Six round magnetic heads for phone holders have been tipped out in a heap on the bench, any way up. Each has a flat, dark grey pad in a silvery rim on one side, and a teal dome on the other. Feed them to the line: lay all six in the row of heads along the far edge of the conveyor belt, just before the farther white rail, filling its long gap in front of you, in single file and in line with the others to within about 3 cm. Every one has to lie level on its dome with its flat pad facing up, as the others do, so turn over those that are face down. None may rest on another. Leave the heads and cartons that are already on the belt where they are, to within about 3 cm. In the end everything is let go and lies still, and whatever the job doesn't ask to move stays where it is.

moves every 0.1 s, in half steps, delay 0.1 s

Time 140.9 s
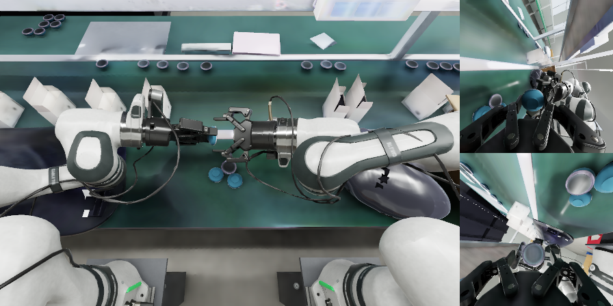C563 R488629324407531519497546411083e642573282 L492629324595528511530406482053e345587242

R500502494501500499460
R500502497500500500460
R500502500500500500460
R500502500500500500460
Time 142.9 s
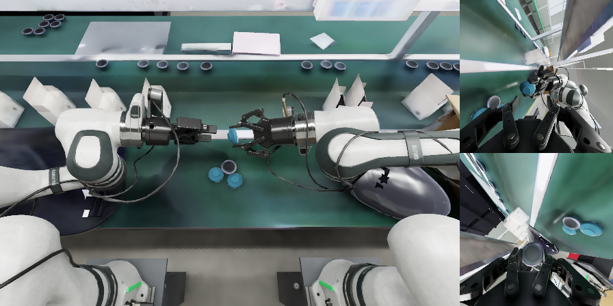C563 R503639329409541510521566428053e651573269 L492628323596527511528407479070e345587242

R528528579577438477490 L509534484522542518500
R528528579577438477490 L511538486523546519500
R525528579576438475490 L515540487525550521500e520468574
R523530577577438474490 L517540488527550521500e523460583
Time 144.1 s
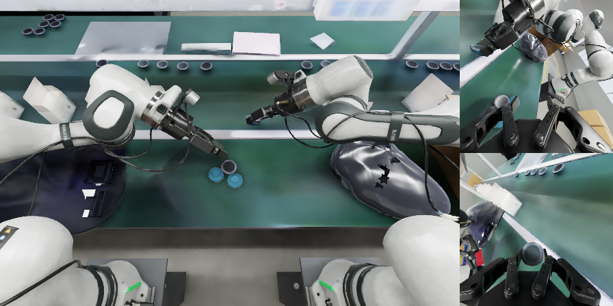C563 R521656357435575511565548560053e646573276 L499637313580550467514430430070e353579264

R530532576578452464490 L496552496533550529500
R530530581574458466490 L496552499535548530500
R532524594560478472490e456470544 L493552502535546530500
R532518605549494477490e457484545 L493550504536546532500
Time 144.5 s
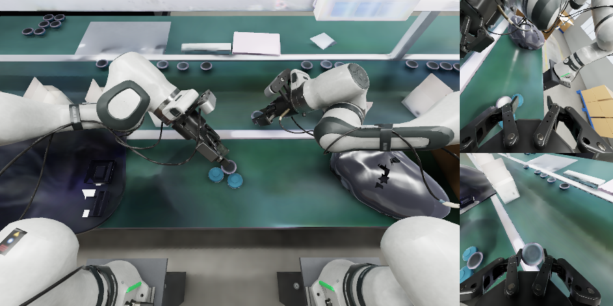C563 R527663366444578527554509584053e643569280 L501641309567562459502443418070e359573273

R534510624531524488490 L492550506536546532500
R533506636518544498490 L492550509539544532500
R532502649505566510490 L492550512539544532500
R531504656495580517490 L489548514539542532500
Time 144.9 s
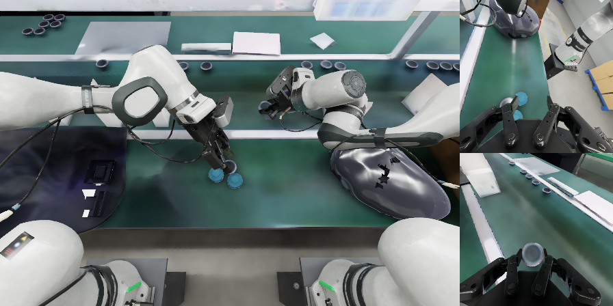C563 R535665382455577546563491577053e640569284 L503646307551575458488458410070e367566280

R531504662489588520490 L488546516540542533500
R531504665486588523490 L488546519542542531500
R537506667489582520490 L488544522542542531500
R545508667491576519490 L488542522542540531500
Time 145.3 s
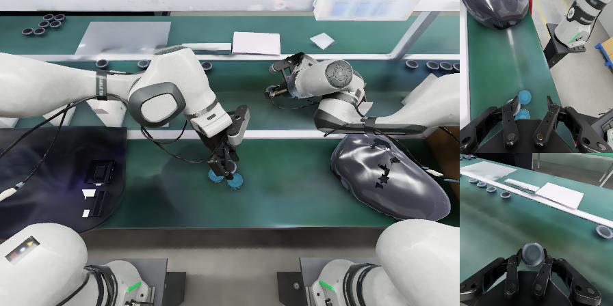C563 R544665403474577559590498543053e636575289 L505650305536586464473473408070e375559285

R554512664492566512490 L489540523542540531500
R559514658493558507490e415542566 L489538523545540531500
R556518644493548504490e411536562 L489538523545540531500
R553518630493540502490 L488538522545540531500
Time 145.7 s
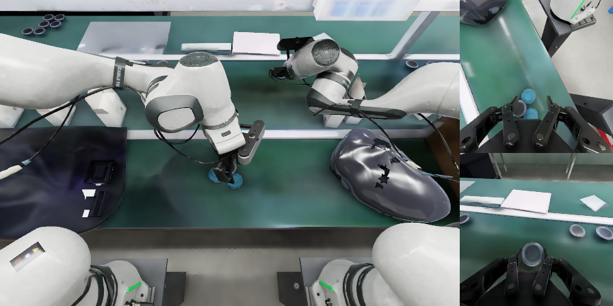C563 R556664426492577563599501512053e628580296 L507655304521595476456487411070e384552289

R545522612492534500490 L486534523542536529500
R539526598492528500490 L485532524537532527500
R530532578492522500490 L482528527530522523500
R523538563492518500490e420532537 L481524529523516519500
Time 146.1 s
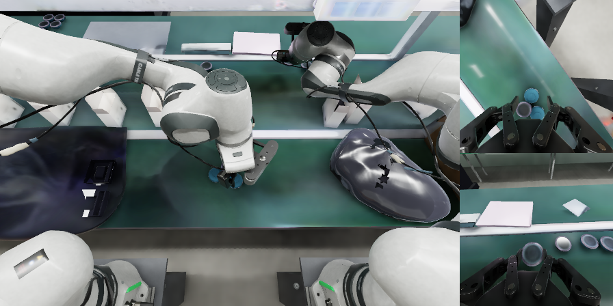C563 R565662443504577564600500494053e618582302 L509658303509599490441497419070e393546291

R512540545490512502490e433526530 L481520529517508514500e527484501
R505538532492508500490 L481516529512502511500
R496530521493502502490 L481516526509500508500
R490528510493500502490 L482514525507498510500
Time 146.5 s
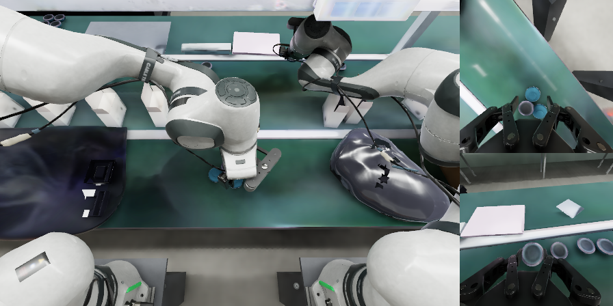C563 R569663450509577563599500486053e612584305 L508659304505600496437500423070e397543291

R489532503493498502490 L482514525506498508500
R487534499493496502490 L488510522506498506500
R486536498493496502490 L495506517504498504500
R484536496493496502490 L500502511
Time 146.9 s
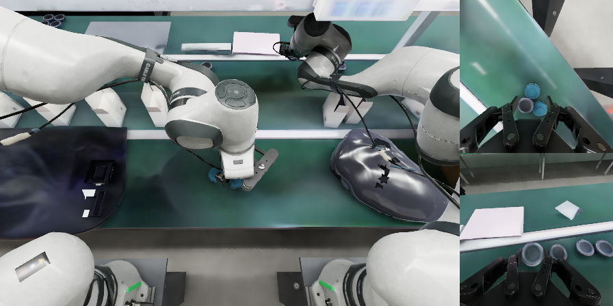C563 R570662451510577563599499486053e610584306 L506660306503600497436500423070e397543291

R484530499494498503490 L503500506
R489518500 L503498503
R494508503 L503500500
hold
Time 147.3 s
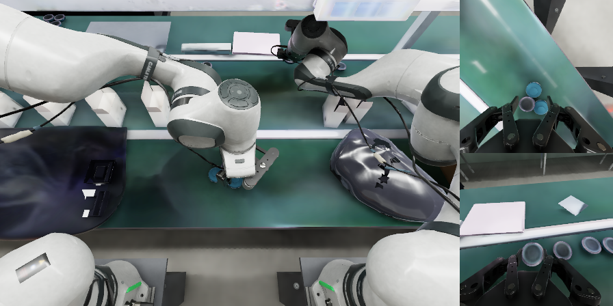C563 R568667450508579560599500487053e608586306 L506660307501600499437500422070e398543291

R503498500
hold
hold
hold
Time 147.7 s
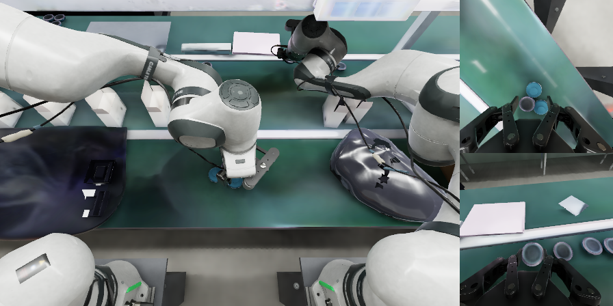C563 R568667451508579561599500487053e608587307 L506661307501600499437500422070e398543291

hold
hold
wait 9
R501496501
R501496501
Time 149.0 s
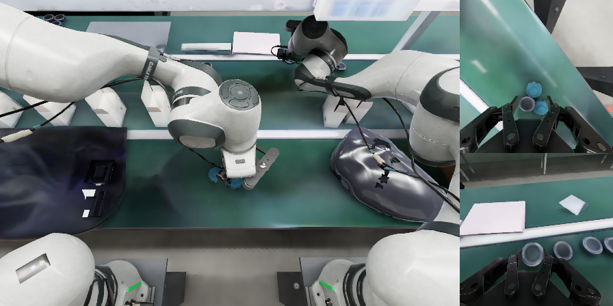C563 R568667450508579560599500487053e608587306 L506661307501600499437500422070e398543291

R499496501
R499496501
R499502501 L501508499
R500508500 L500516497
R500518500 L501534496500500503500
R500528500 L504550496
R500536503 L510560495
R497540503e476512508 L517564497
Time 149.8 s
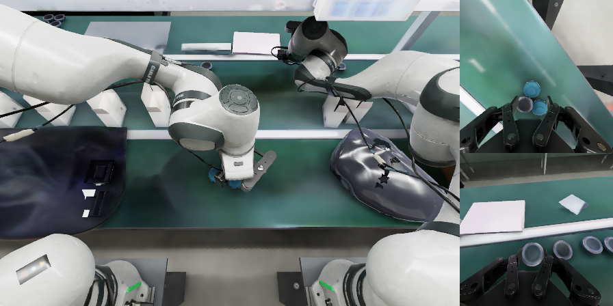C563 R568668450508580560599500487053e608587306 L504665307499600499437498422070e399544292

R494538506e473510508 L518560498
R496532507 L518556501
R499516513 L518546501
R498506514 L518538501
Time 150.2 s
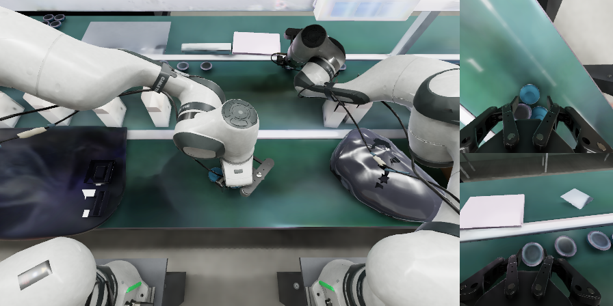C563 R568674449507580560599501488053e608588307 L504673306498600499437498423070e402547295

R496502516 L518528501
R498502514 L518522501
R496502513 L518514501
R496502513e475496509 L516510501
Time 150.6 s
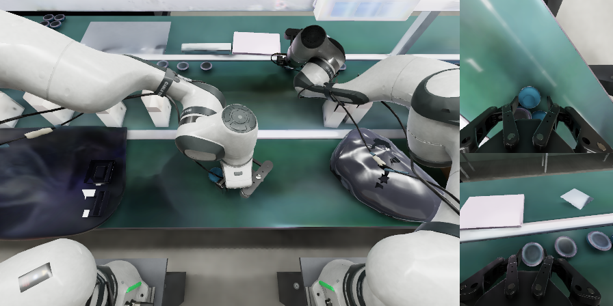C563 R568674449507580560599500488053e607588307 L504677306498600499437498423070e403549297

R496502513e475496509 L516508501
R497500511 L516508501
R497498509 L514508500
R499498504 L513506498
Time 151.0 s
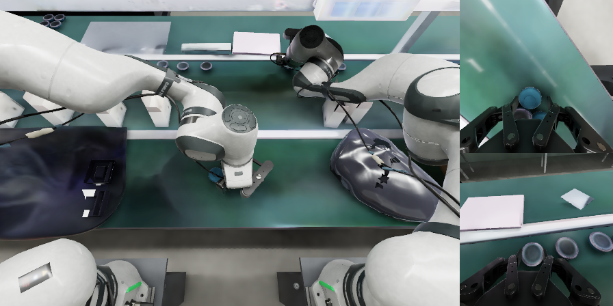C563 R568674450508579560599500487053e605588308 L505677307499600499437498422070e404550297

L510504498
R504504496 L506502500
R504506496
R501504496
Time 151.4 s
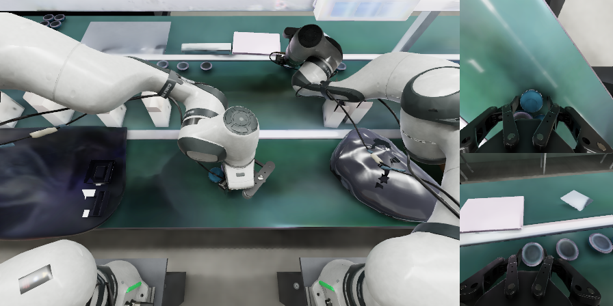C563 R568674451509579561599500486053e603588308 L506678306500600499437499422070e404551298

R498502496
hold
hold
hold
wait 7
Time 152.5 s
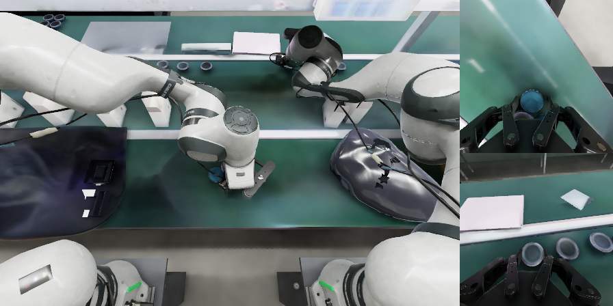C563 R568675451508579561599500487053e604588308 L506678306500600499437499422070e404551298

hold
R499496501500500500517 L499498499501500501460
R499496501500500500517 L499498499501500501460
R499496501500500500517 L499498499501500501460
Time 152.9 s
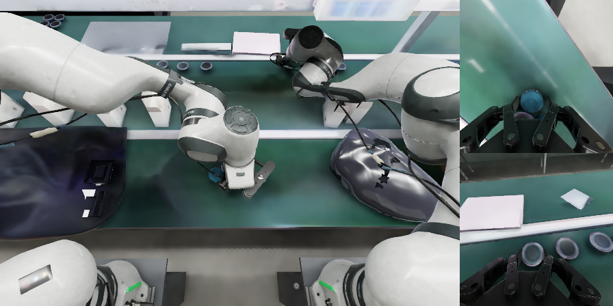C563 R568675450508579561599500487056e604588308 L506678307500600499437499422062e404551298

R500498500499500499511 L499498499501500501460
L499498499500500500460
R501504499 L499498499500500500460
R501504499 L499498499500500500460
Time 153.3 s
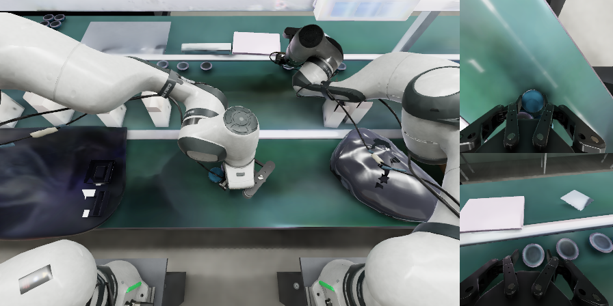C563 R568674451508579561599501487070e604587308 L506678307500600499437499422053e404551298

R501504499
R501504499
R501504499
hold
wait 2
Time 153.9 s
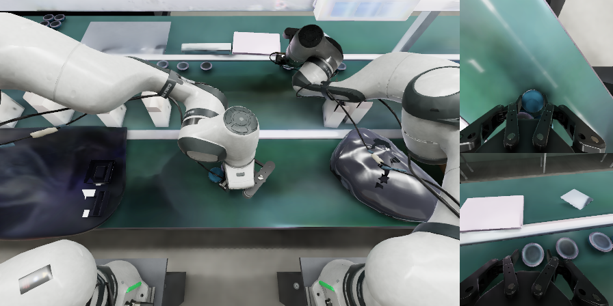C563 R568674450508579560599500486070e604587308 L506678306500600499437499422053e404551298

hold
hold
hold
hold
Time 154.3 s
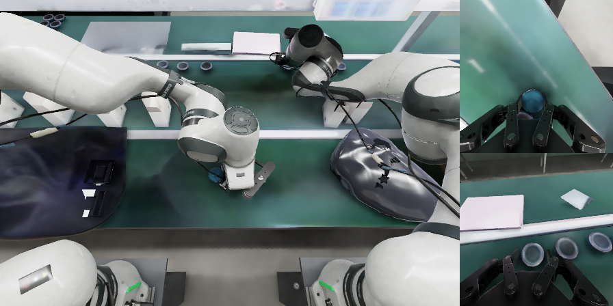C563 R568674450508580560599500487070e604587308 L506678306500600499437499422053e404551298

hold
R499490501500494500514 L497488503
R499478501501488501514 L499478501
R496462493500474500512 L497456500
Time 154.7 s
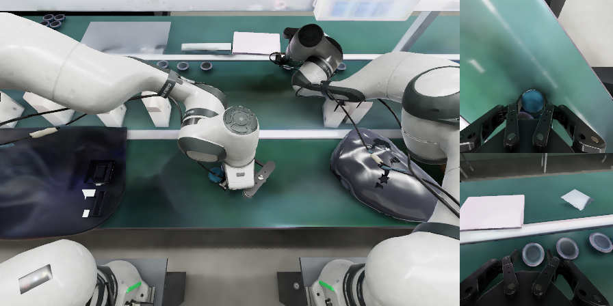C563 R567674450508580560599499488076e604587308 L507677306500600499437500422053e404550297

R495448485501464499500 L494436500
R477456445503450497500 L486428500497486497490
R461468408503440494500 L477426503497474492490
R440484363500430492500 L468438508495456482490
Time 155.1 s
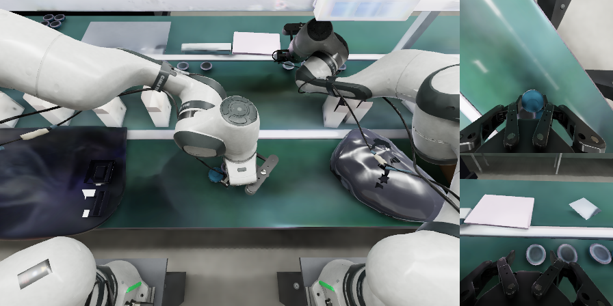C563 R565668448499580560600497506084e609584306 L508669307504600500440502420053e400548294

R426490334498422490500 L465448508492442473490
R423488314496424493500 L466456507491434466490
R424484304494428497500 L472458506490430461490
R433480301493440507500 L476458508492428459490
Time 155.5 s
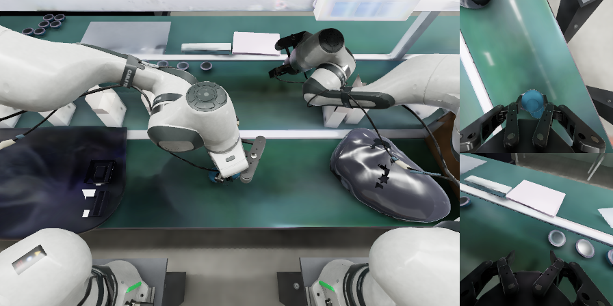C563 R554669428481581555590493542084e622578299 L504661309518598500466506406053e388545286

R438476301489452514500 L479456510495428459490
R447474301485468524500 L482454513493428461490
R451470305482480530500 L483452515490430461490
R454464316478494537500 L485452516483434459490
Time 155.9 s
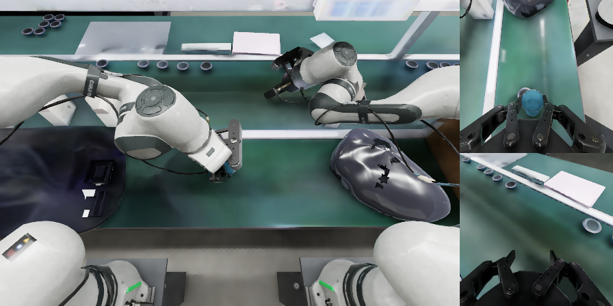C563 R543669400463583541578504562084e634572290 L500655310537593506504505400053e375544276

R456460329473504540500 L485452519478436460490
R456454348466518542500e553474429 L486454520469442457490
R454446368460530542500e544474437 L491456521465446453490
R453440389452546542500 L495456520455450449490
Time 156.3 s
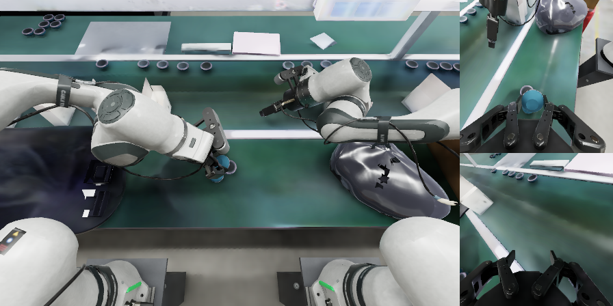C563 R536667374448581527576529558084e643571280 L496650312550586511535492407053e367546267

R452436405444556541500 L498454517449454443490
R454434415439564541500 L500450517445458439490
R457432423436568538500 L502448516446460438490
R460434426433568539500 L503444517446462435490
